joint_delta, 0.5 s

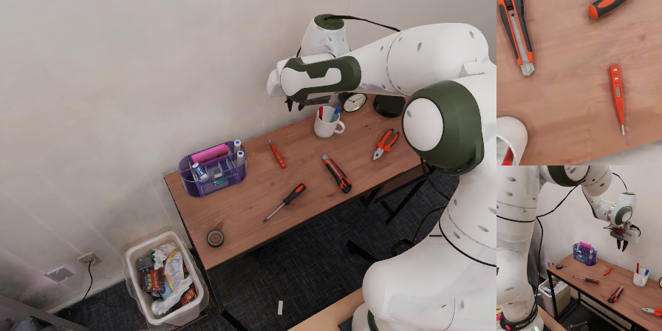R joints -35 17 24 -117 -4 141 -128, 617 -119 200, 9 3 -99, 29 95 6, 26. Camera 41 357 1031, 47 -25 -85, -47 -88 0

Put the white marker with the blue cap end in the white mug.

R560472511454469555610503
